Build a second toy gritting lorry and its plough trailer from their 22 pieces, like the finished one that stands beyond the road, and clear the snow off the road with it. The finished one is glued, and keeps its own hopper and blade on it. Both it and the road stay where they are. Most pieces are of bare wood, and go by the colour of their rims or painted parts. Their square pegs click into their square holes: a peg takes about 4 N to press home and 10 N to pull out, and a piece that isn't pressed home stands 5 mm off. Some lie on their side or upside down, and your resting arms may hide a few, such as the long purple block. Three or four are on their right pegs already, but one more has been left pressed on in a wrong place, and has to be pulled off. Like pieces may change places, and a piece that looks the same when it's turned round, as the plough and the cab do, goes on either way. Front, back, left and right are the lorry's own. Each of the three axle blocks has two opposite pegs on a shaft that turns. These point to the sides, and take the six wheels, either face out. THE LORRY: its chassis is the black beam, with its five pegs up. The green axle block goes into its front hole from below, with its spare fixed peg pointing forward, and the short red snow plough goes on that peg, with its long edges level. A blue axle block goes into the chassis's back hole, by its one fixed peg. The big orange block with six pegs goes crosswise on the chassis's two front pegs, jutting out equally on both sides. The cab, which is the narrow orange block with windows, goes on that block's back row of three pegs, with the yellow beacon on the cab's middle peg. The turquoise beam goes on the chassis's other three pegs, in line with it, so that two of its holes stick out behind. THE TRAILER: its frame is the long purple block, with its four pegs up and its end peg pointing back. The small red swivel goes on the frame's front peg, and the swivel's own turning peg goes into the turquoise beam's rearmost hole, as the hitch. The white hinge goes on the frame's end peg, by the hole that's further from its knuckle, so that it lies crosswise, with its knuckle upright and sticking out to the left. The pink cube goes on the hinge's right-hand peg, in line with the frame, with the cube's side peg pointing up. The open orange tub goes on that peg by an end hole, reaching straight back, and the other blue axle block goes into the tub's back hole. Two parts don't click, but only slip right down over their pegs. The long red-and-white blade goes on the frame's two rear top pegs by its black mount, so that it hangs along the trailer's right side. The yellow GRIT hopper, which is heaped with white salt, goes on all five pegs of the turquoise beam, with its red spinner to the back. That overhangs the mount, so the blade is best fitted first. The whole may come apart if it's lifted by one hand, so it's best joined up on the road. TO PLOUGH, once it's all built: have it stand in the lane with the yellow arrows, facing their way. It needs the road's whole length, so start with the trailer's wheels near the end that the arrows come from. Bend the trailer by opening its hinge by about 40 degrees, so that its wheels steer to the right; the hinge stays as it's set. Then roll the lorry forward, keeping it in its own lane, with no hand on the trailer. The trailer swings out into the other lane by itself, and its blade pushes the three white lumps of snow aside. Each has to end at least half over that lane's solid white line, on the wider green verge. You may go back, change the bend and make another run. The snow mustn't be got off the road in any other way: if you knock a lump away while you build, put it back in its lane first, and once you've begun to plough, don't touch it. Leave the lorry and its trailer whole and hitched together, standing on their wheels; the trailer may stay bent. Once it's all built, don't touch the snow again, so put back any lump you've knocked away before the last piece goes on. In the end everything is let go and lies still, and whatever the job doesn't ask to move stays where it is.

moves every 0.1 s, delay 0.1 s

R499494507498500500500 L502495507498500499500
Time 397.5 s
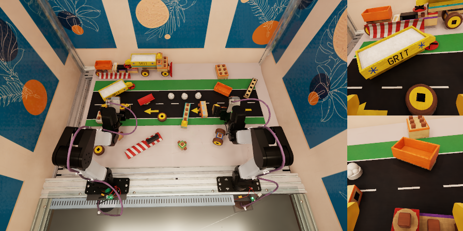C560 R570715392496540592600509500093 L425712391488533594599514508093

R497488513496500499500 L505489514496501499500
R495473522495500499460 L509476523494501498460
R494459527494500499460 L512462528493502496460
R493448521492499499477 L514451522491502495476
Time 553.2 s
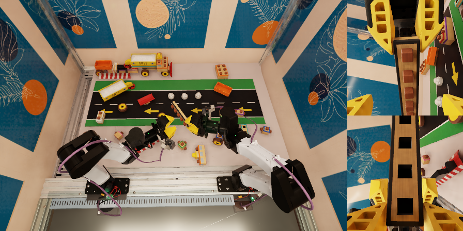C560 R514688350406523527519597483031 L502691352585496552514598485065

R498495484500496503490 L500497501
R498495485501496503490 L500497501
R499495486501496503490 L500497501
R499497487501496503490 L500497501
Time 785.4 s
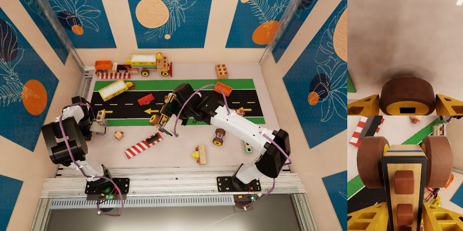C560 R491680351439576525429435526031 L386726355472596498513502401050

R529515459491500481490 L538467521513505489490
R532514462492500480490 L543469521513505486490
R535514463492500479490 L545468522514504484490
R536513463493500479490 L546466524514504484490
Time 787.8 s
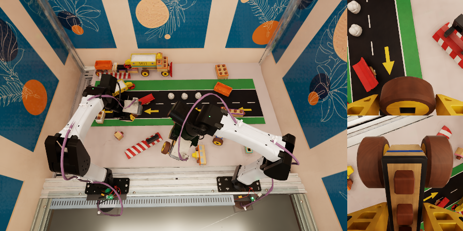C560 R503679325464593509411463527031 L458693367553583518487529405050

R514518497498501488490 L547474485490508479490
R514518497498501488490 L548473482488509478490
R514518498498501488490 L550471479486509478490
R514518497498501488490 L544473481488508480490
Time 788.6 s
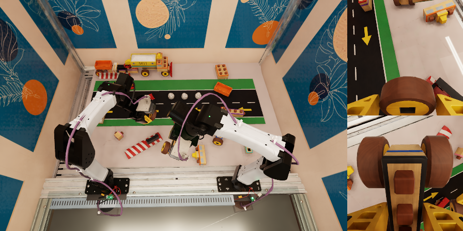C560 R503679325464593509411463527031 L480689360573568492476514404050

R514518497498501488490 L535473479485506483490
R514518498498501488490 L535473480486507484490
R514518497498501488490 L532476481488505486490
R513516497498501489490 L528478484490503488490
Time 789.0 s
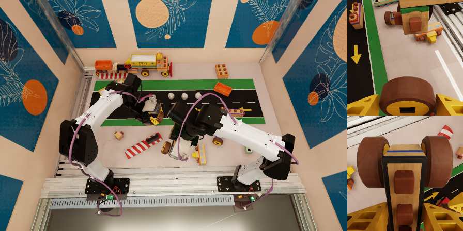C560 R503679325465593509411464527031 L487687356577561482472507404050

R512515497499500489490 L526479487492502489490
R512515497499500490490 L524481489494502490490
R512515498498500490490 L519482492495502490490
R512514498498501491490 L518484493496502491490
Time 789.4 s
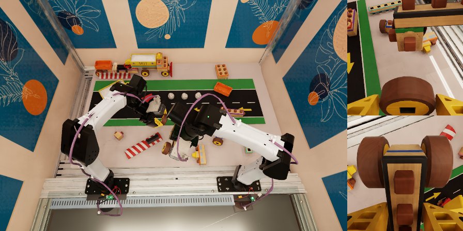C560 R504680325466594509410465527031 L491686353578559479472503404050

R512514498498501491490 L518485493496501491490
R512514498498501490490 L520486492496502491490
R512514498498500490490 L517487492496502491490
R512514498498500491490 L515488492496502492490
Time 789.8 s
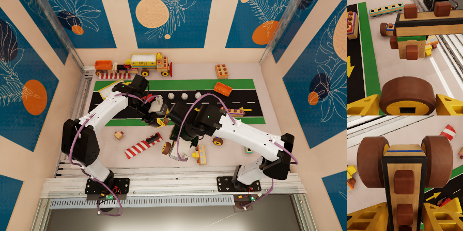C560 R504680325467594509410465527031 L494686353578558479472503404050

R511513498498500491490 L513488491496502492490
R511513498499500491490 L513488491496502492490
R511513498499500491490 L512488491496502492490
R511513498498501491490 L511487492497502492490
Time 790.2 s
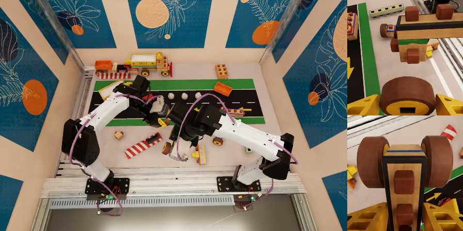C560 R504680325467594509410465527031 L495687353579558479473503404050

R511513498498500491490 L510486492497502492490
R511513498498500491490 L510486491497503492490
R511513498498500491490 L510486491497503492490
R511513498498500491490 L510486491497503493490
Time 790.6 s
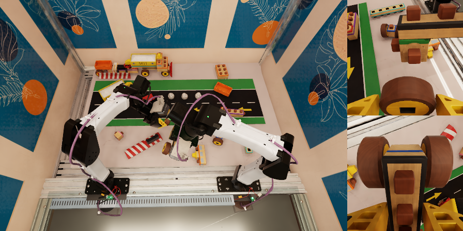C560 R504680325467594509410465527031 L495687353579558480473503404051

R511513498498500491490 L510486491497503492490
R510511498499500492490 L510486491497503492490
R508508499500500494490 L509486491497503492490
R506505499500500497490 L509486491497503493490
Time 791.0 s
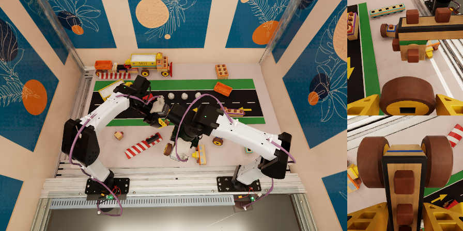C560 R506682325472596508408471528031 L495687353579558479473503404051

R504504499 L509486491497503492490
R503504499 L510485491497503492490
R503504499 L509486491497503492490
R503504499 L509486491497503492490
R503504499 L509486491497503492490
R503504499 L510486491497503493490
R503504499 L509486491497503492490
R503504499 L509486492497502493490
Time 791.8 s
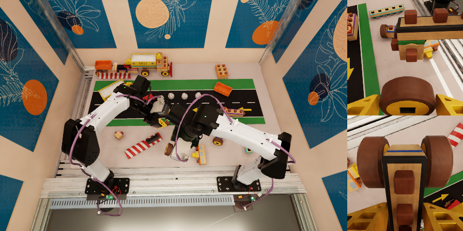C560 R506682325473596508408471528031 L495687352579558479472503404051

R503503499 L508487493497502493490
R502501499 L507487493497502493490
L507487493497502493490
L507487493497502494490
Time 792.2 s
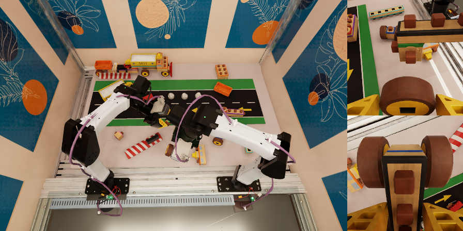C560 R506683325474596508408473528031 L496686352579557479472503404051

L507488493498502494490
L507488493498502494490
L507488494498502494490
L507488493498502494490
L507488494498502494490
L507488494498502494490
L507491494498502493490
L507494494498502492490
L507494494498502492490
L509491493498502492490
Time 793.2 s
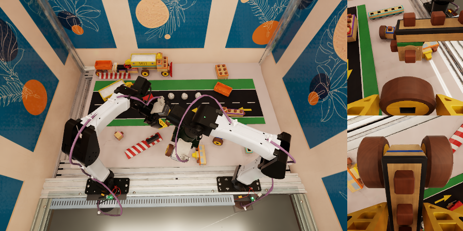C560 R506683325474596508408473528031 L496688352579557478472502404051

L512488494499502492490
L512488493499502493490
L514488492498502493490
L514488492498502493490
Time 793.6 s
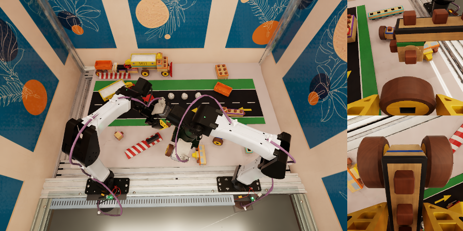C560 R506683325474596508408473528031 L497689352580556478472503404051

L512488493498502493490
L509488493498502494490
L507487494498502494490
L507488494498502494490
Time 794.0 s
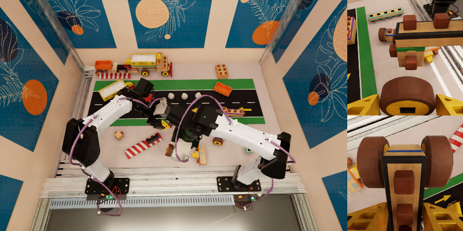C560 R506683325474596508408473528031 L498689352580555478472503404051

L507488494498502494490
L507488494498502494490
L507488493498502494490
L507488493498502494490
L505489494499502495490
L504490495499501495490
